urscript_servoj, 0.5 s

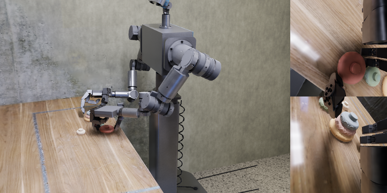R joints 99 -64 2 58 -83 -89 -6, 331 -309 49, 25 53 -81, -67 70 26, 79, tips -105 -34 153, -150 -118 152, -125 -136 153, -51 -80 42, -35 -101 41. L joints -117 -106 -4 57 70 -36 84, 292 -68 30, -2 2 -100, 100 -8 -2, 75, tips -106 39 152, -146 129 144, -115 140 147, -47 84 40, -29 104 40. Torso joints 10. Base. Head 0 60. Camera 652 1704 878, -29 -89 -34, -95 31 0
servoj([1.7281, -1.1136, 0.0315, 1.0110, -1.4456, -1.5456, -0.1059]) # right
rq_move(131) # right
set_thumb([-0.105, -0.034, 0.153]) # right
set_index([-0.150, -0.118, 0.152]) # right
set_middle([-0.125, -0.136, 0.153]) # right
set_ring([-0.051, -0.080, 0.042]) # right
set_little([-0.035, -0.101, 0.041]) # right
servoj([-2.0415, -1.8586, -0.0621, 1.0016, 1.2158, -0.6288, 1.4591]) # left
rq_move(141) # left
set_thumb([-0.106, 0.039, 0.152]) # left
set_index([-0.146, 0.129, 0.144]) # left
set_middle([-0.115, 0.140, 0.147]) # left
set_ring([-0.047, 0.084, 0.040]) # left
set_little([-0.029, 0.104, 0.040]) # left
set_torso([0.010])
set_base([0.000, 0.000, 0.0000])
set_head([0.0005, 1.0452])

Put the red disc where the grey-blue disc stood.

servoj([1.7012, -0.9233, 0.1436, 1.5704, -1.4630, -1.4999, -0.4831]) # right
rq_move(120) # right
set_thumb([-0.105, -0.031, 0.155]) # right
set_index([-0.156, -0.124, 0.152]) # right
set_middle([-0.132, -0.143, 0.152]) # right
set_ring([-0.052, -0.080, 0.041]) # right
set_little([-0.035, -0.101, 0.040]) # right
servoj([-2.2312, -1.7370, -0.1339, 1.4710, 0.6278, -0.7826, 1.9890]) # left
rq_move(150) # left
set_thumb([-0.106, 0.038, 0.152]) # left
set_index([-0.145, 0.129, 0.145]) # left
set_ring([-0.047, 0.084, 0.039]) # left
set_little([-0.029, 0.104, 0.039]) # left
set_head([-0.0001, 1.0441])
